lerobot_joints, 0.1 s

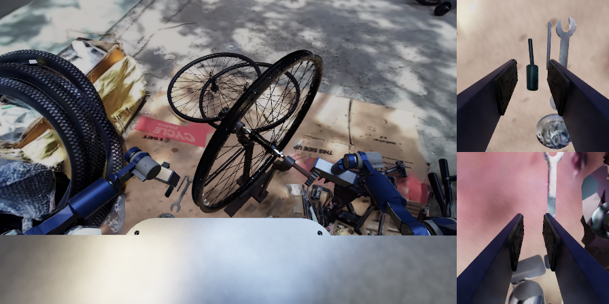R joints -72 75 82 -48 10 51 29, 548 -431 19, 25 -14 -96, -50 -87 0, 21. L joints -100 -88 129 -75 -5 70 -16, 508 253 81, 19 -8 -98, -38 -92 0, 33. Torso joints 16. Base. Camera 120 2 918, 54 0 -84, 0 -100 0
{"right_j1.pos": -71.5, "right_j2.pos": 75.0, "right_j3.pos": 82.4, "right_j4.pos": -47.9, "right_j5.pos": 9.6, "right_j6.pos": 51.2, "right_j7.pos": 29.4, "right_grip.pos": 24, "left_j1.pos": -100.3, "left_j2.pos": -87.7, "left_j3.pos": 129.4, "left_j4.pos": -74.6, "left_j5.pos": -5.1, "left_j6.pos": 70.0, "left_j7.pos": -15.9, "left_grip.pos": 38, "t1.pos": 15.9, "forward.pos": 0.0, "left.pos": 0.0, "turn_left.pos": 0.0}

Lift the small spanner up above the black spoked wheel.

{"right_j1.pos": -71.5, "right_j2.pos": 74.9, "right_j3.pos": 82.4, "right_j4.pos": -48.3, "right_j5.pos": 10.1, "right_j6.pos": 52.0, "right_j7.pos": 29.3, "right_grip.pos": 23, "left_j1.pos": -100.3, "left_j2.pos": -87.7, "left_j3.pos": 129.4, "left_j4.pos": -74.6, "left_j5.pos": -5.1, "left_j6.pos": 70.0, "left_j7.pos": -15.9, "left_grip.pos": 38, "t1.pos": 15.9, "forward.pos": 0.0, "left.pos": 0.0, "turn_left.pos": 0.0}
